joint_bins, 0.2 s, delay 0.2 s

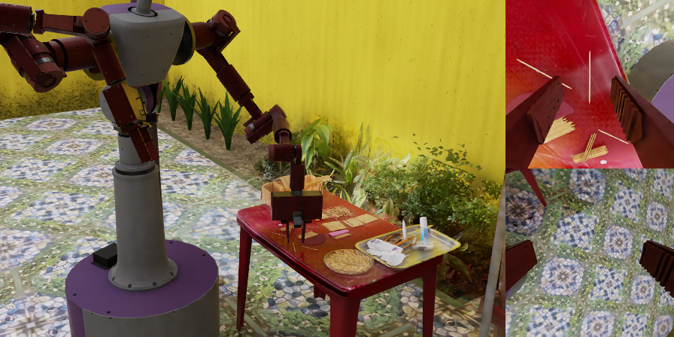R joints 67 37 -40 -116 93 64 18, 509 -404 477, 48 1 -88, 56 -77 29, 92. L joints 31 84 -26 -67 -40 85 -2, 545 181 36, 0 0 -100, -76 -65 0, 42. Base. Camera 1403 -1231 881, -55 76 -34, 81 59 0

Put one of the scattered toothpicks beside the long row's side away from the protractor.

128 128 128 128 128 128 128 255 128 128 129 129 129 125 128 51 128 128 128
